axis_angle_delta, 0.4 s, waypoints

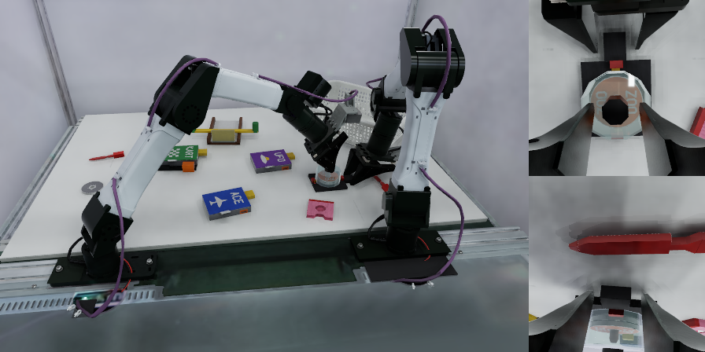R 266 -287 11, -2 22 -98, -100 -7 0, 45. L 263 -219 65, 4 -72 -70, -100 -5 0, 45. Camera -575 52 607, 82 -9 -56, -11 -99 0

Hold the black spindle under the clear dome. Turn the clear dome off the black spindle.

right position: 0.0 0.0 0.0; rotation: 0.04 0.13 -0.99 0.1; gripper: 4.1
left position: 0.0 0.1 -0.2; rotation: 0.97 0.19 0.15 0.2; gripper: 4.1
